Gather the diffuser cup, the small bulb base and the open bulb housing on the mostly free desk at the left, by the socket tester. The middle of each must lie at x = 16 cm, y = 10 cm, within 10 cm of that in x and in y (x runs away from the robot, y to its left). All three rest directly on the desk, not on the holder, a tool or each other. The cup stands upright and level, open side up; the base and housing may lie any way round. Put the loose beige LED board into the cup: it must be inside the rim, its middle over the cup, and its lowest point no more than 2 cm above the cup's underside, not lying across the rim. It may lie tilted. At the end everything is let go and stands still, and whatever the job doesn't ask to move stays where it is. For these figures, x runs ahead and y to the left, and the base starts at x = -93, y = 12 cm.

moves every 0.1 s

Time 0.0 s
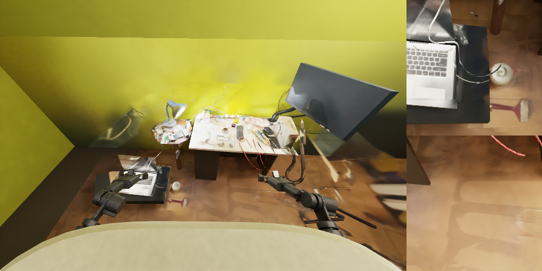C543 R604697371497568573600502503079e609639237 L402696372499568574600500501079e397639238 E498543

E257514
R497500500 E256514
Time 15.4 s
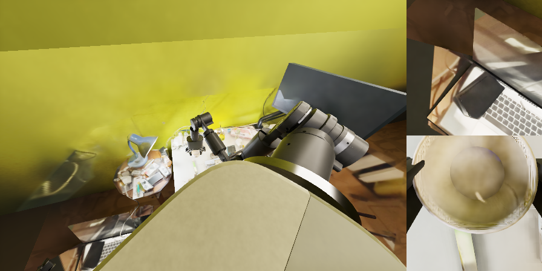C546 R489697397497598519599500515057e538626330 L335693249444568548565500576079e433636156 E451546

R443506492501484501490
R449510494501488500490
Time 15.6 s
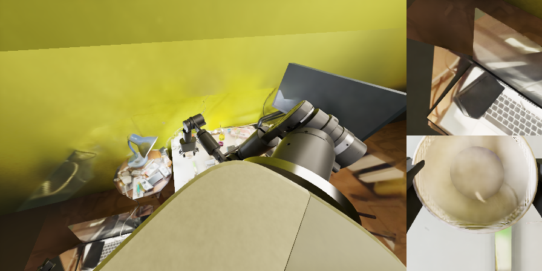C546 R478699395495598519597500526057e533624331 L335693249444568548565500576079e433636156 E451546

R456514495501491500490
R471520497501494500490
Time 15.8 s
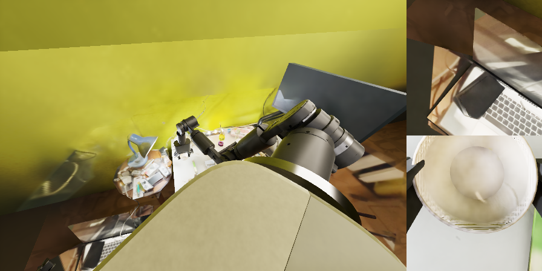C546 R469703394493598519595500531057e528621332 L335693249444568548565500576079e433636156 E451546

R482523499501497500490
R491520500
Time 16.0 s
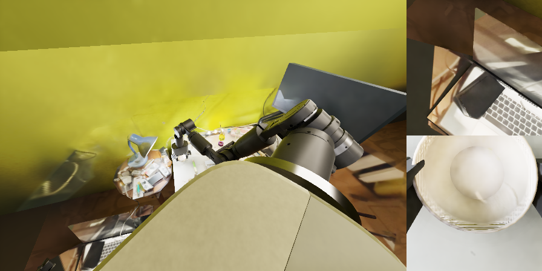C546 R467708394494598519594500533057e527619333 L335693249444568548565500576079e433636156 E451546

R497516500
R499507500
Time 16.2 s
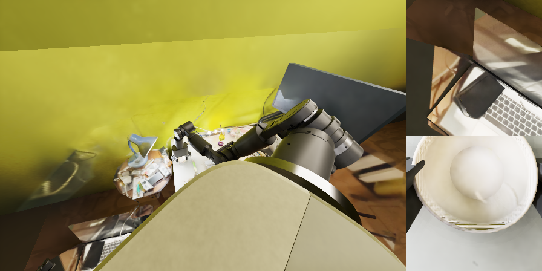C546 R466711394493598520594500533057e526619333 L335693249444568548565500576079e433636156 E451546

hold
hold
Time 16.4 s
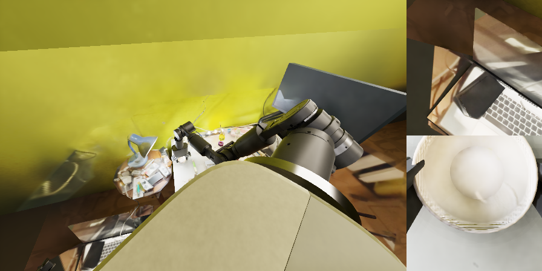C546 R466711394493598520594500533057e526619333 L335693249444568548565500576079e433636156 E451546

hold
R500500501500500500521
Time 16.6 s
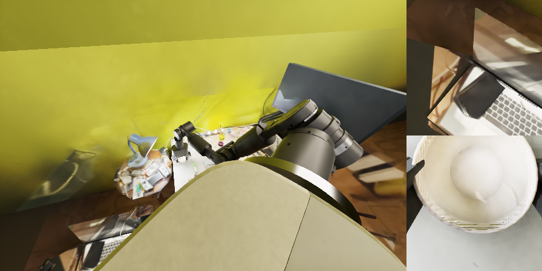C546 R466711394493598520594500533058e526619333 L335693249444568548565500576079e433636156 E451546

R500500500500500500521
R501488498500500500518
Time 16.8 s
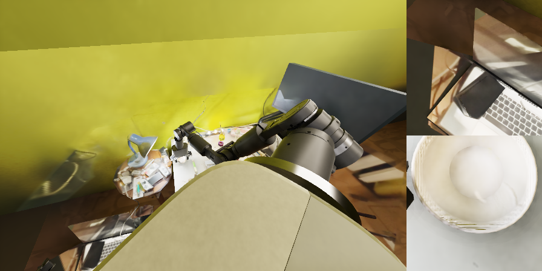C546 R467710394494598520594500533073e526619333 L335693249444568548565500576079e433636156 E451546

R503478496500500500507
R518469500498502501500
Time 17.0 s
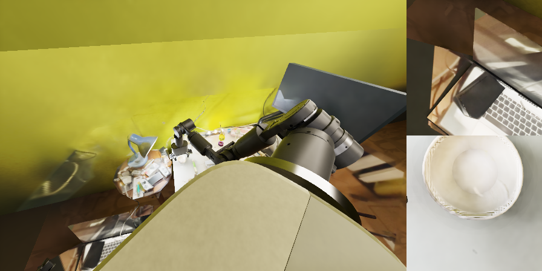C546 R467704394493598520595500533076e528620332 L335693248444568548565500576079e433636156 E451546

R534464504497504501500
R549476513496506500500
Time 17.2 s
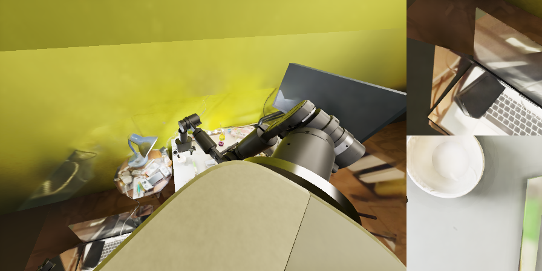C546 R475697395493598517596502529076e532623333 L335693248444568548565500576079e433636156 E451546

R556489519494507500500
R560495522494508501500
